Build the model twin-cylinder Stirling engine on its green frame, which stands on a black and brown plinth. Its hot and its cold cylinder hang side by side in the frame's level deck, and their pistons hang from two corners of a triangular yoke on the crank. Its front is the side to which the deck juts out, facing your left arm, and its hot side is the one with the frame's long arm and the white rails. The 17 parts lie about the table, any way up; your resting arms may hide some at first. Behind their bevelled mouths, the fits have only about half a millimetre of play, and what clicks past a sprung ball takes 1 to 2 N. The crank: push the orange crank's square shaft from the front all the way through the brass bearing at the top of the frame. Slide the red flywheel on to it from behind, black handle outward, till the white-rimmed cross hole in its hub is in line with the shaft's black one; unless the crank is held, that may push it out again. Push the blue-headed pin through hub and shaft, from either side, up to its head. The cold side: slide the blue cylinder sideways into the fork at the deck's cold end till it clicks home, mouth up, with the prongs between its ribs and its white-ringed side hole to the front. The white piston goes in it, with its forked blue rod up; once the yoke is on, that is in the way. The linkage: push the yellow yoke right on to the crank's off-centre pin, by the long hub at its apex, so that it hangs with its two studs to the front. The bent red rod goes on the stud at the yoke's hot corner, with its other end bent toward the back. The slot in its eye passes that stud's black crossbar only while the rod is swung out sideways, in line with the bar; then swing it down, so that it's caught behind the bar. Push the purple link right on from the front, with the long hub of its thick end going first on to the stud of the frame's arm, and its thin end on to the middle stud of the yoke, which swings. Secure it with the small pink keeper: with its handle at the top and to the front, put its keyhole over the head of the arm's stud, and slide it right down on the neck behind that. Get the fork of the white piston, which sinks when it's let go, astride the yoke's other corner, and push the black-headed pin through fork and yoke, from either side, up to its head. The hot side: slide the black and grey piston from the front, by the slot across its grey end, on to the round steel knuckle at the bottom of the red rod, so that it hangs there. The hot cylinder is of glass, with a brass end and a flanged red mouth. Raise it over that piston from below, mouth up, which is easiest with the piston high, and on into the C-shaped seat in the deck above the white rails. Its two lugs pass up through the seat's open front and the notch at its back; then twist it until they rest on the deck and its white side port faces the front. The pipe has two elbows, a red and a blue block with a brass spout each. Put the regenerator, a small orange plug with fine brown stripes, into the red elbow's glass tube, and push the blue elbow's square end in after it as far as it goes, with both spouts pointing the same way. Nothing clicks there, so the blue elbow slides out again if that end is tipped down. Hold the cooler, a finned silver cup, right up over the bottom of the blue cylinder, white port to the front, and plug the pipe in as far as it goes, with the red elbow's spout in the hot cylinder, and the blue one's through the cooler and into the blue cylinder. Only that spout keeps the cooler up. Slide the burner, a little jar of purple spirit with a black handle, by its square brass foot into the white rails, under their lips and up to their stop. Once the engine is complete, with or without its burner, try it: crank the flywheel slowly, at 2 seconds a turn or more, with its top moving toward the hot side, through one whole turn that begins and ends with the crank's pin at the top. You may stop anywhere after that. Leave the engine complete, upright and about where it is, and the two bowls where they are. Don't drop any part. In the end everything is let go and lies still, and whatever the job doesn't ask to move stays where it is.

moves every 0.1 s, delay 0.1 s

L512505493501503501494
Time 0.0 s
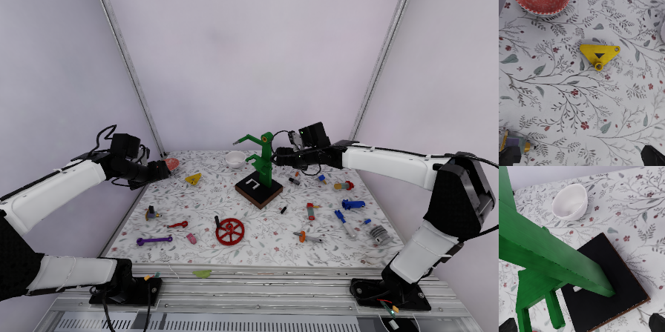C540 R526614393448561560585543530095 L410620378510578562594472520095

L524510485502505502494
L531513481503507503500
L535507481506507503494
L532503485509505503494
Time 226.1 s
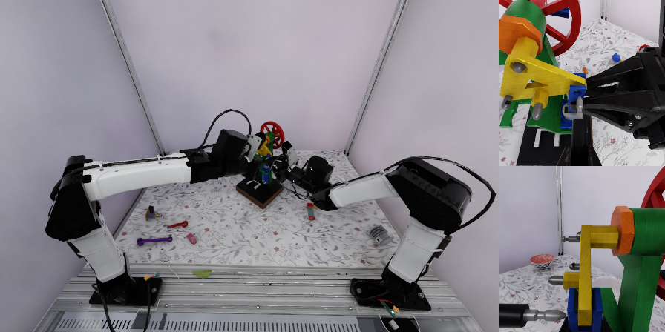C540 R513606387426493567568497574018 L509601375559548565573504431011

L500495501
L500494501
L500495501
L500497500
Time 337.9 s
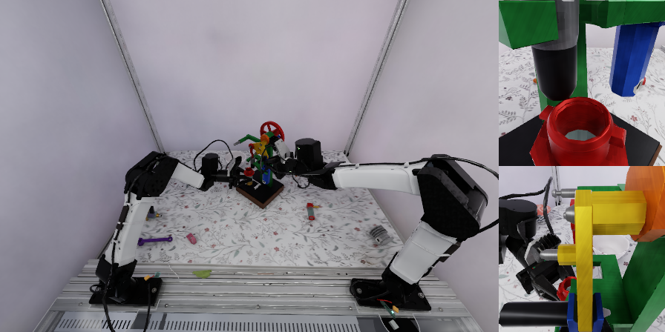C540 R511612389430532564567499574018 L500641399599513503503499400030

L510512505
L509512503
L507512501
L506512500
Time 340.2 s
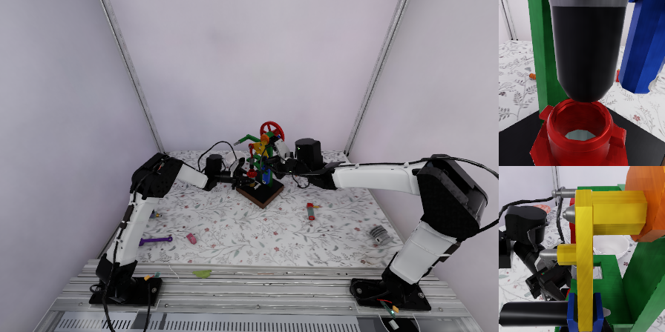C540 R511612389430532564567499574018 L503645400599514501502494400030

L500471501504498498490
L500473501504498498490
L500475501504498498490
L500477501504498498490
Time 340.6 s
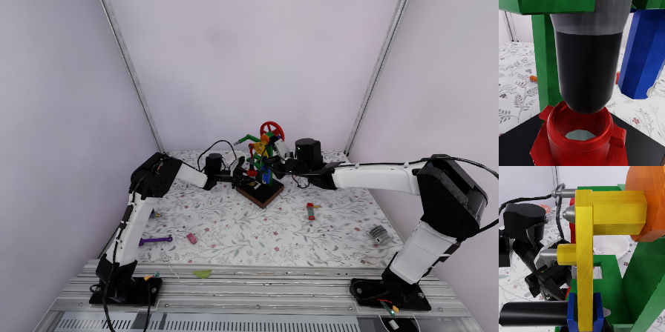C540 R511612389430532564567499574018 L503643400599514501502494400030

L500477501504498498490
L500479501504498499490
L500485500503499499490
L500496499
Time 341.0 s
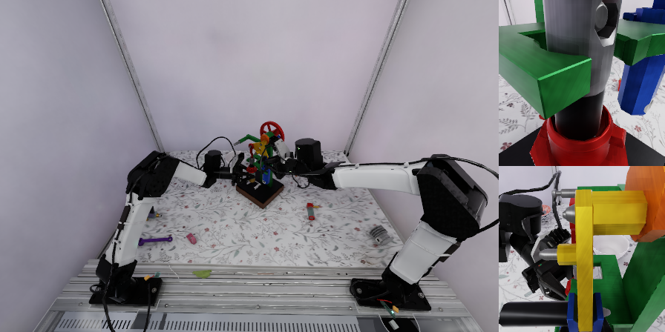C540 R511612389430532564567499574018 L503637401599512503503498400030

L500507498
L500512498
L500511498
L499510499
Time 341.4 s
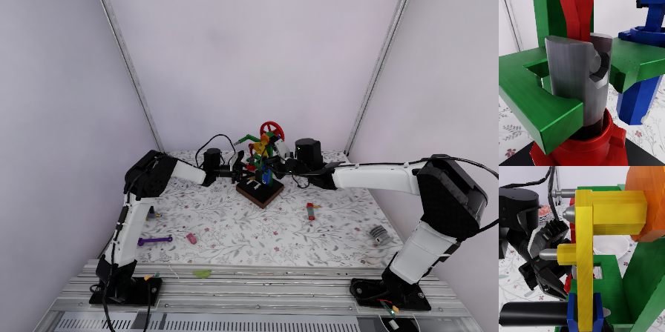C540 R511612389430532564567499574018 L503635401599512503504499400030

L500508500
L500508500
L500507500
L500507500
L500507500
L502503500
L505499500500501500490
L506495500
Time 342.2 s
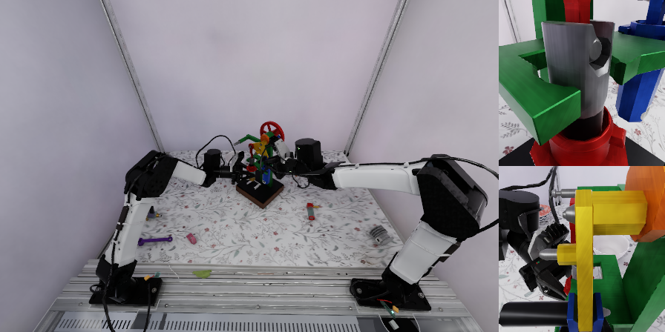C540 R511612389430532564567499574018 L503636401599512503503498400030

L506491500
L504488501
L503484503
L501480505
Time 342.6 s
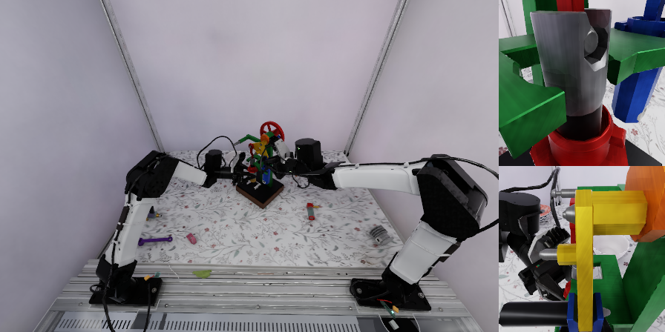C540 R511612389430532564567499574018 L504637399599513502503497400030

L500475506
L499470507
L500466507504500498490
L499461507504500497490
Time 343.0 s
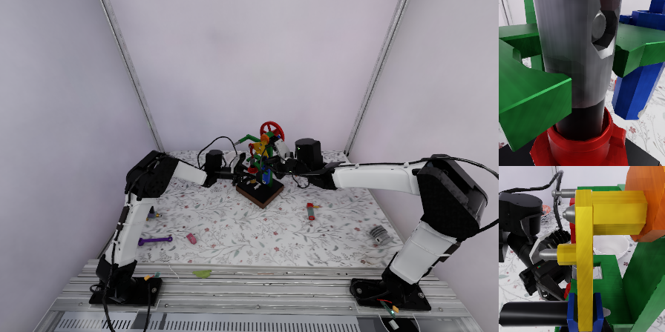C540 R511612389430532564567499574018 L504638399599515502503494400030

L499458506505500497490
L498458506506500497490
L499458505506500496490
L499458506507500496490
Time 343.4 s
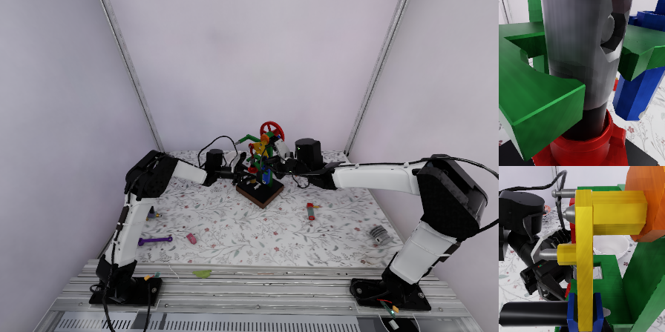C540 R511612389430532564567499574018 L504638400599516501503491400030

L499460506507500496490
L499460506507500496490
L499460505508500496490
L500463504508500496490
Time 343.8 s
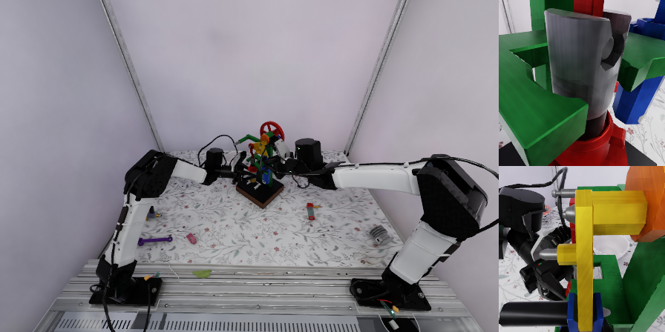C540 R511612389430532564567499574018 L505636400599516501503492400030

L500473502506500497490
L501484501505501497490
L500494501
L500497500
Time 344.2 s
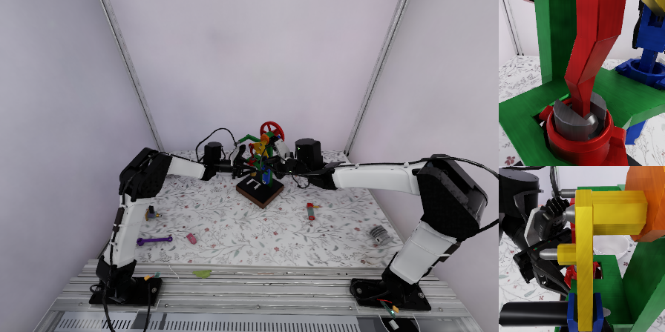C540 R511612389430532564567499574018 L505629401599514502503496400030

L501497500
L501497500
L501497500
L500497500
L501497500
L501497500
L501497499
L501497500
L501497500
L502496500502495498490
L503494499502490498490
L502494501501485498490
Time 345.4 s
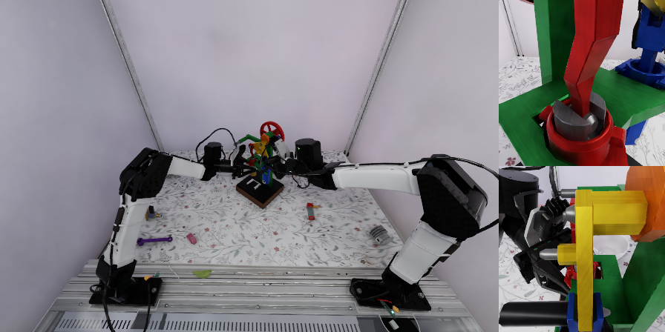C540 R511612389430532564567499574018 L505629401599513503503497400030

L500493503501480498490
L499493503499478499490
L499493504498477500490
L499493504498477500490
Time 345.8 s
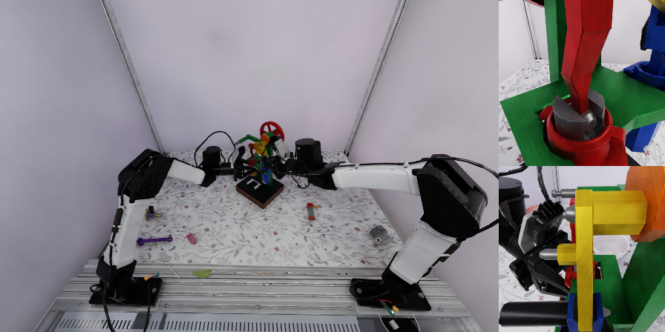C540 R511612389430532564567499574018 L505629401598510516517499401030

L499493504498476500490
L499492504500475500490
L499492504500474500490
L499492505500473500490
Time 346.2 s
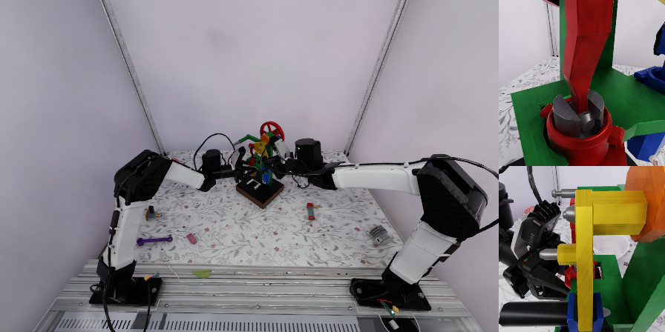C540 R511612389430532564567499574018 L505628402595510531531497405030

L498492505499473499490
L498492504499474499490
L498492503499474498490
L498492503499474498490
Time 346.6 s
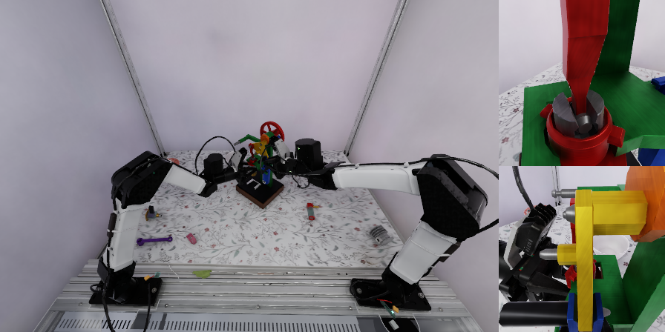C540 R511612389430532564567499574018 L504628402587511548548498412030

L497492503499474498490
L497494503499474499490
L496497503498473499490
L496499503498473500490
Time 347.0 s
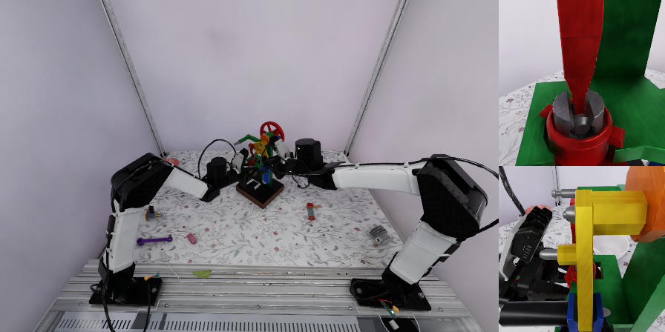C540 R511612389430532564567499574018 L504628403577511563563497422030

L496502502497473500490
L496501502498479500490
L497501502498485500490
L497501502498490501490
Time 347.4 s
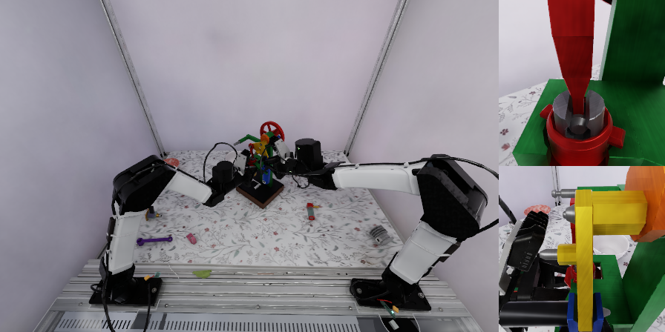C540 R511612389430532564567499574018 L504628403564511576576497436030

L497501502498493501490
L497501502498494501490
L498501502498494501490
L498501501498495501490
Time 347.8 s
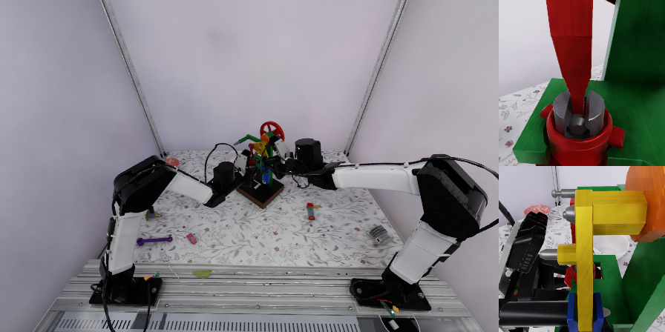C540 R511612389430532564567499574018 L504628403562512578579497438030

L498501501499496501490
L498501501
L498501501
L498501501
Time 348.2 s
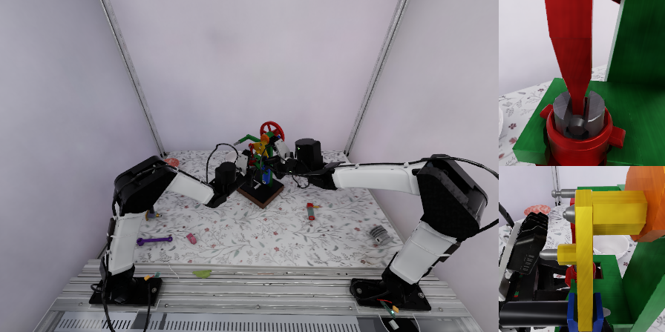C540 R511612389430532564567499574018 L504628403559512580581497441030

L498501500
L498501500
L498501500
L499501500499500500516
L498501500499500500516
L498501501499500500515
L499505499
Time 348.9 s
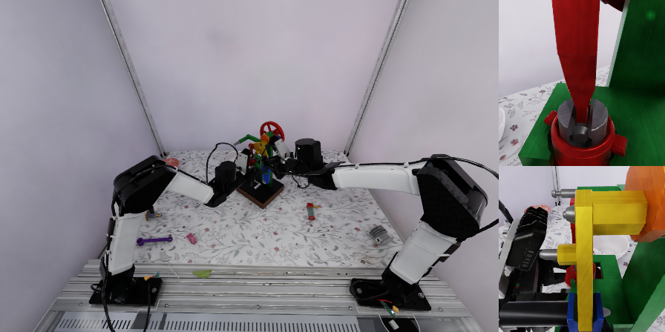C540 R511612389430532564567499574018 L504627404558512581581497442044

L499505499
L500505499
L500506499
L500506499
L500506498
L500506498
L501505498
L500505498
L500505498
L500505498
L499505496
L497504495
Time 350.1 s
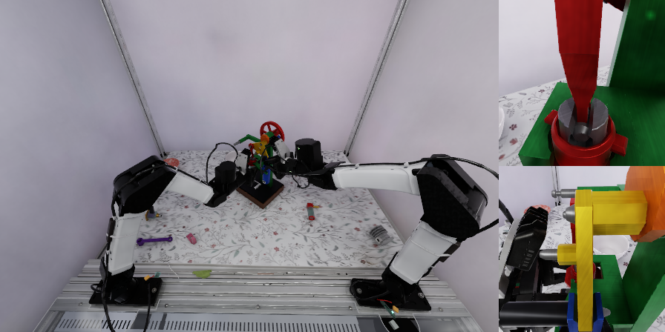C540 R511612389430532564567499574018 L504628404558512580581496442044

L494504494
L493504493
L491505492500498503500
L490507491500498503500
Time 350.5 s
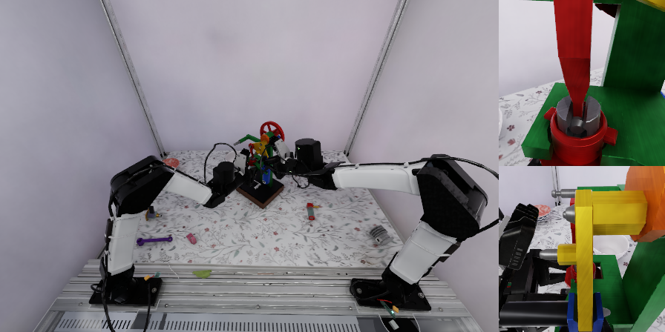C540 R511612389430532564567499574018 L503626402560510579580495440044

L489508488499498503500
L488510486499498504500
L483512480497497504500
L479515476496495504500
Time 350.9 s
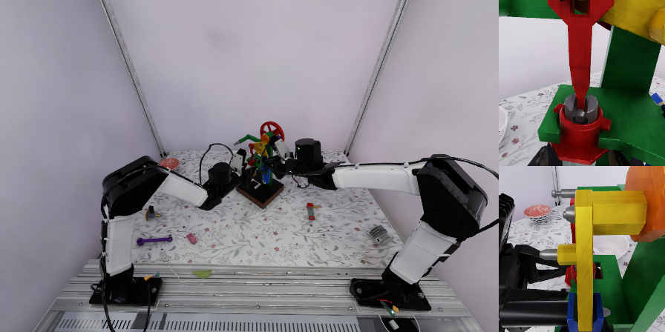C540 R511612389430532564567499574018 L500624398561508579580494440044

L472520476491489502500
L467525480486484500500
L462530484482479498500
L457535486479476498500
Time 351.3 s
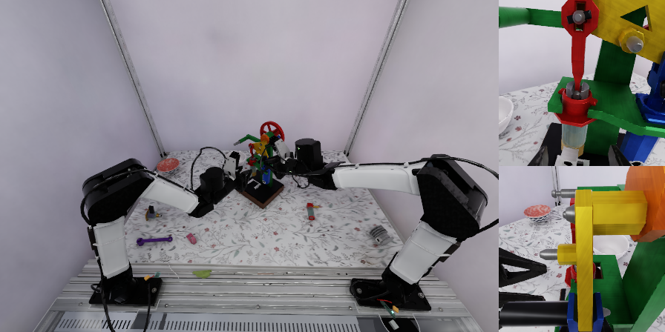C540 R511612389430532564567499574018 L495620390558507581581488443044

L465539492482480502500
L466542492481480504500
L467544493482481505500
L466546490481482506500
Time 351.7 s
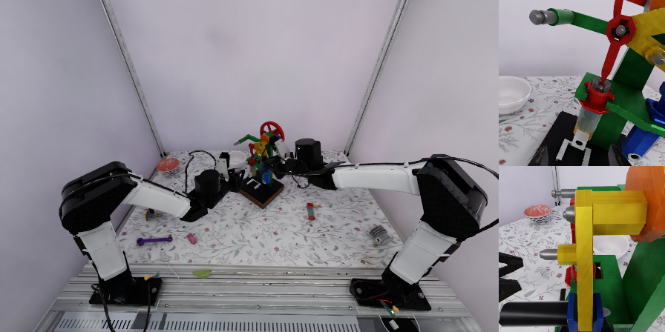C540 R511612389430532564567499574018 L488620386547511587586473457044

L472542492484485508500
L474541494486486509500
L475541494487487510500
L476542493487488510500
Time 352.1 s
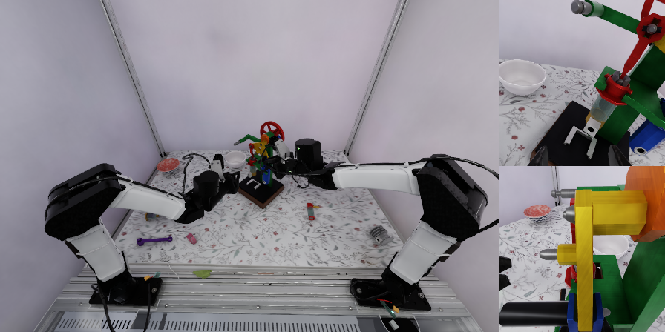C540 R511612389430532564567499574018 L483621384540517590588465468044

L476540492487489510500
L476537492488489510500
L477537492488489511500
L477538492489490511500
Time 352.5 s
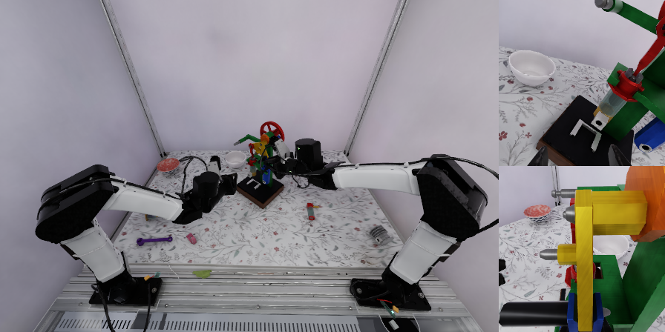C540 R511612389430532564567499574018 L480622383536521591588460475044

L479538493490491512500
L481537495491492513500
L483536496492493513500
L484534496493494514500
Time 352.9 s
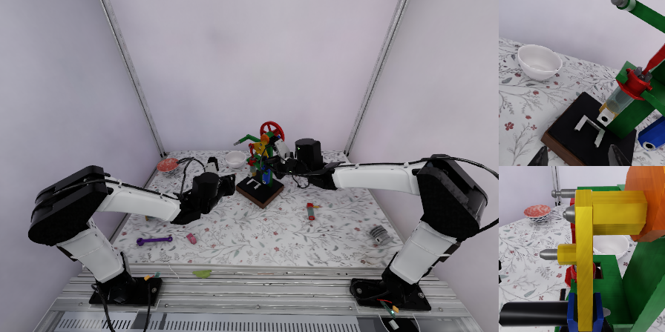C540 R511612389430532564567499574018 L478623382533524591588458479044

L485533497494495514500
L485532496494495514500
L487530497494495513500
L490525498495496511500
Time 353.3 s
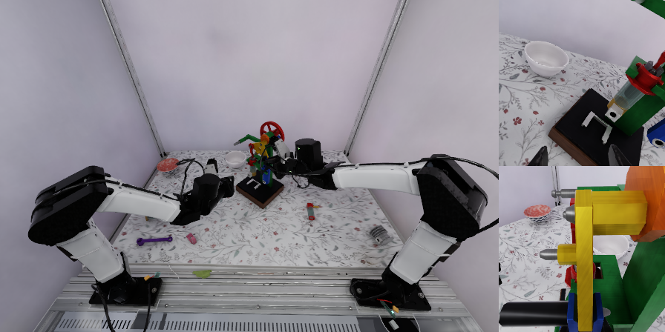C540 R511612389430532564567499574018 L476626381530527592590460482044

L494519499496498508500
L497515500497499506500
L499510500498500503500
L500504500
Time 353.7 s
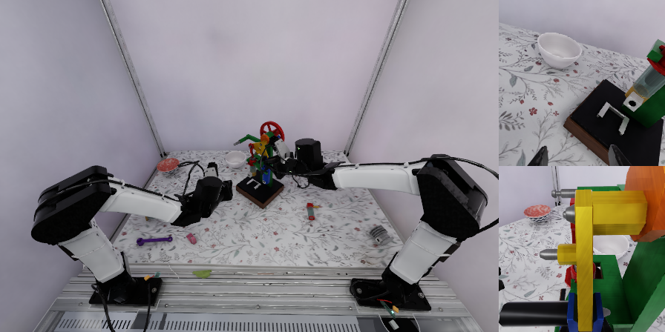C540 R511612389430532564567499574018 L474631381525532591593466487044

hold
L501498500
L501498500
L501498500
L501498500
L501498500
L501497501
L501498501
L501497501
L501497500
L490500494496495497500
L480503488492489494500
L469506483487483492500
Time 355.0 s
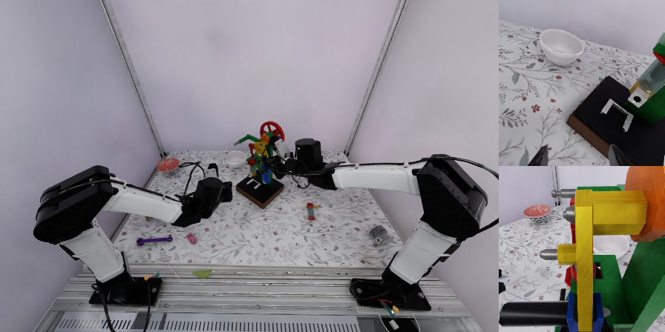C540 R511612389430532564567499574018 L473633380524534591594467488045

L462506479485479490500
L458508478484477490500
L457511477483476491500
L455512477482475492495
